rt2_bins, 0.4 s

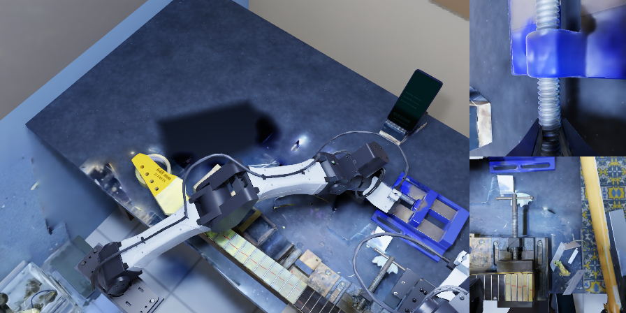R 279 -288 306, 45 2 -90, 1 -100 -2, 98. L 584 -81 35, 63 -32 -71, -75 -1 -66, 13. Camera -66 -146 1150, 38 30 -88, 63 -78 0

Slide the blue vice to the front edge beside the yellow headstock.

0 128 128 128 128 128 128 0 139 147 125 130 131 115 255
